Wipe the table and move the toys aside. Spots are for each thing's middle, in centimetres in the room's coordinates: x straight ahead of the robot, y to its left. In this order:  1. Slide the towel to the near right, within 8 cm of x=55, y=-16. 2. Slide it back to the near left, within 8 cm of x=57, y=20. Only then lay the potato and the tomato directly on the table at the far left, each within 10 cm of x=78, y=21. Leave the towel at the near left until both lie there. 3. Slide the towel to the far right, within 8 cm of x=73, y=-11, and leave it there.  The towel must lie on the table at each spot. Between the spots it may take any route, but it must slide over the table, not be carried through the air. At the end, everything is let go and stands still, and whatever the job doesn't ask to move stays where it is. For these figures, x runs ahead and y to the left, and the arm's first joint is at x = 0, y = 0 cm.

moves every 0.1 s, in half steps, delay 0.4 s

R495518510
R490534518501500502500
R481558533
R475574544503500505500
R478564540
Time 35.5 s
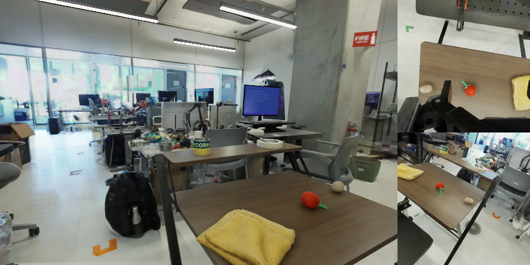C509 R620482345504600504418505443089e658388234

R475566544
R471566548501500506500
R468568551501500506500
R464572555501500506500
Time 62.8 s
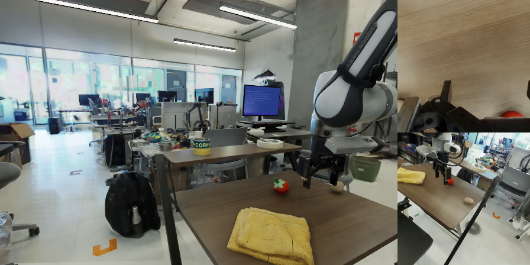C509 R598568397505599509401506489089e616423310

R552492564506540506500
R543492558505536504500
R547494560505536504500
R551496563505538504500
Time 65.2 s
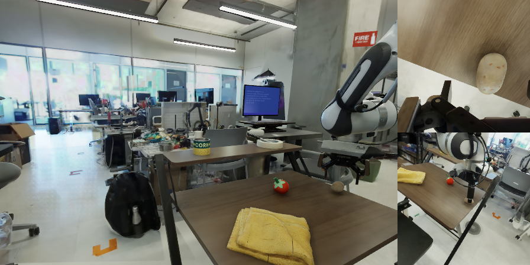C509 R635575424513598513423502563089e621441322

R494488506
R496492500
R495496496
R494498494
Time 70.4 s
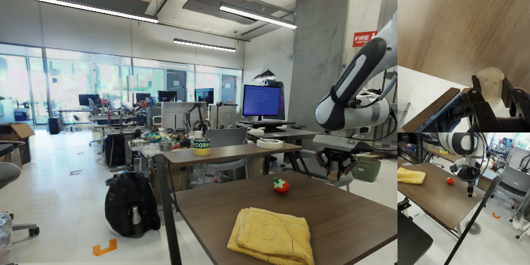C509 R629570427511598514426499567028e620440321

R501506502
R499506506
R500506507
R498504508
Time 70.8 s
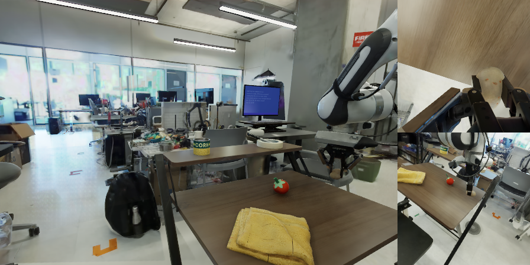C509 R630568424511599512426500567028e620437320

R498504508
R498504508
R498504508
R498504508
R480494505502494499490
R462484500502488499490
R435476493500480500490
R417468488500474500490
R427468484498476501490
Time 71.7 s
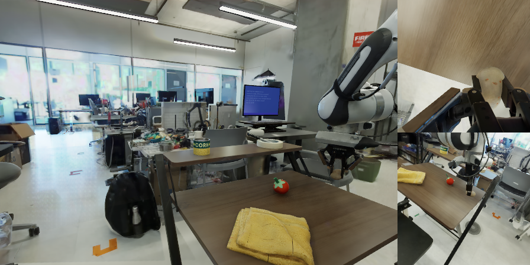C509 R629568424512599512426500567028e619436319

R425466481499476503490
R424468476499476503490
R419468472497474502490
R412472468497472502490
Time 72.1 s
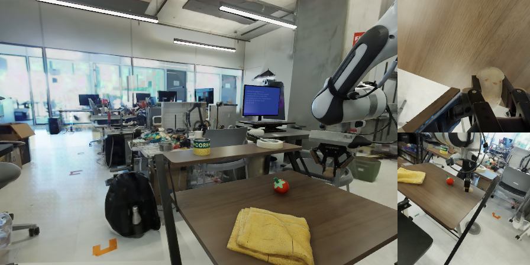C509 R619566424512598514420501560028e616436318

R410474464497472502490
R409478463497474502490
R410482464496474500490
R410484464496474500490
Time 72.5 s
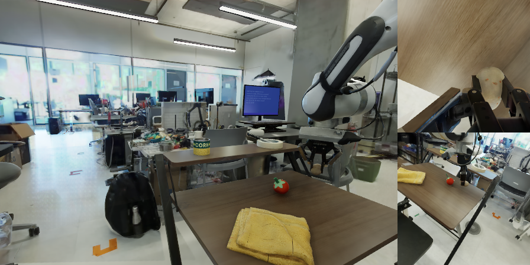C509 R606563423510598516414500551028e613434315

R411486466496472500490
R411488470496472500490
R410492473496472500490
R410494476496474500490
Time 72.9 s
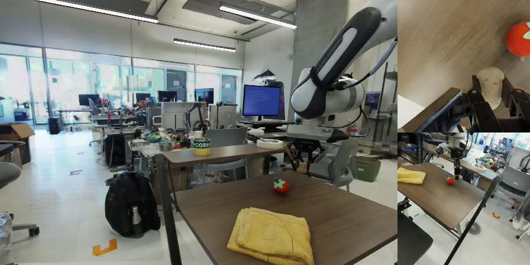C509 R592561420508598518409500541028e609433313

R409500479496474500490
R408508481497474499490
R408516484497472499490
R409524486497472499490
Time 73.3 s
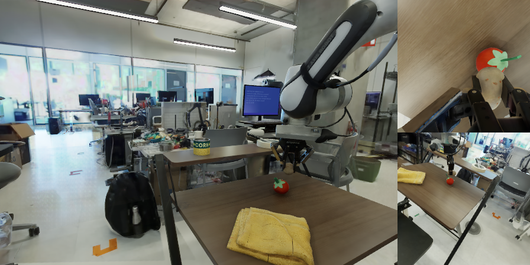C509 R577560416505598518405500530028e606433310

R409530486497472499490
R410532488497472499490
R411536489499472498490
R412542491499472498490
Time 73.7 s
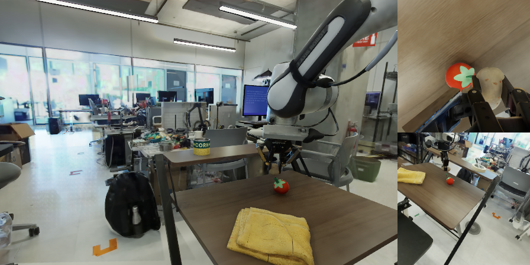C509 R563561412503598518402499519028e602436309

R415544492499472498490
R423548494499472498490
R432548497499472498490
R446546500497474499490
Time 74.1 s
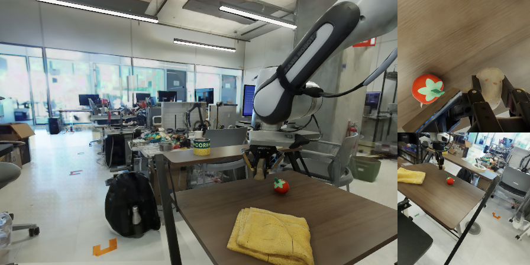C509 R550565409501598518400499507028e599442309

R457542503497476499490
R467536504497478499490
R473530505497482499490
R483520506498486501490
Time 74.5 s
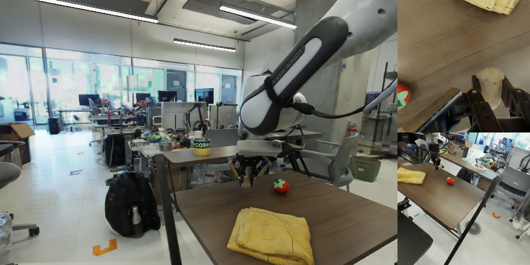C509 R539572407499598518400500495028e596449309

R490518506498490501490
R494518506498492501490
R497520507498494501490
R498518504
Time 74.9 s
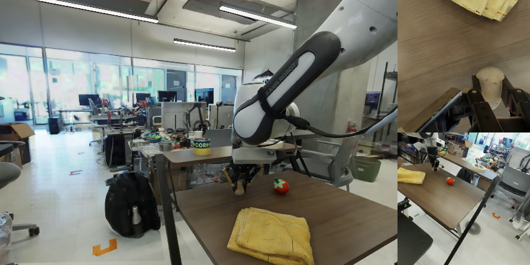C509 R535577407498598518401501488028e595455310

R498518504
R496516505
R496514505
R496512505
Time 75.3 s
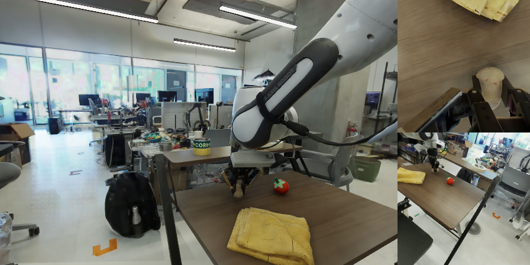C509 R535579407499598518401501487028e594457310

R496508505497496502530
R497506502497496502530
R497506502497496502530
R498504501498496501522
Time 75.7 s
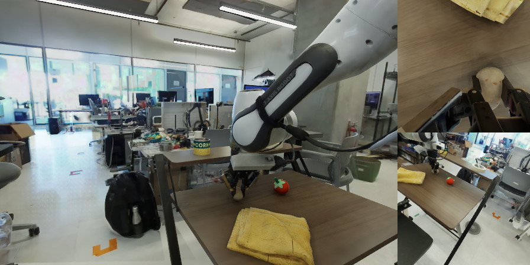C509 R535580407499598518401501487028e594459310

R498504501498496501512
hold
hold
hold
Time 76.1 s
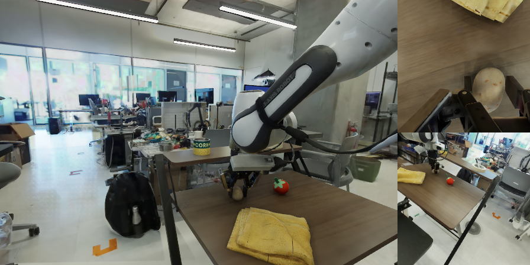C509 R534581407498598518401500486055e595460311

hold
hold
hold
hold
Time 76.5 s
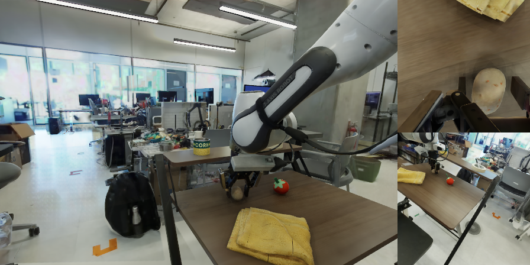C509 R534581408497598517401500485058e595460311

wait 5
R502478499
R502458499
R502434499
R503416498
R518428496499510498531
R534448493498518497531
R552466493498534497528
R563476496498546497519
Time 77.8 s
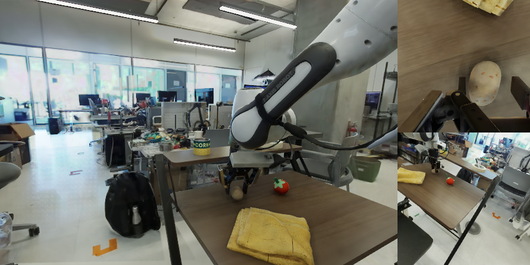C509 R533576409496598518401499485058e595458311

R573478500498552497509
R577476502497556499500
R580474504498558501500
R582472503498560501500
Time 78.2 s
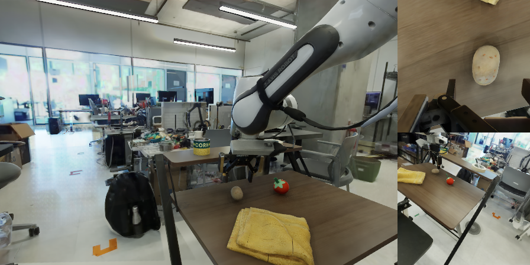C509 R537570411499598518400500496088e596453311

R582474503498560501500
R581474502498560501500
R579476503498560501500
R579478503498560501500
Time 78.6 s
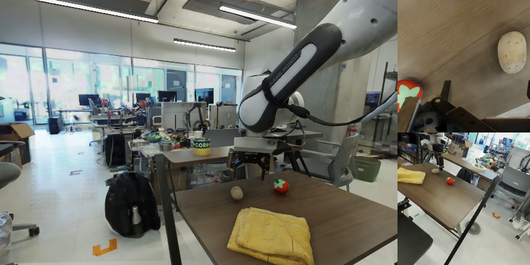C509 R548569414504598518402500521089e597451311

R579482503498560501500
R578486504498558501500
R556488498498544501500
R550492497499540503500
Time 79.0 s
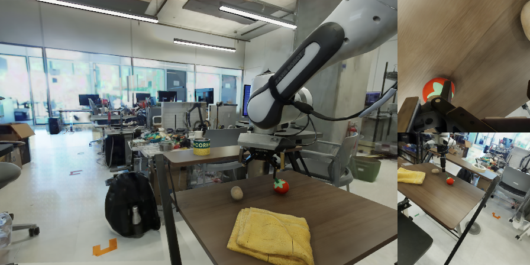C509 R559568417509598516412500547089e598449311

R544494499499540503500
R545498500499538503500
R535496499499530503500
R529500501499530503500
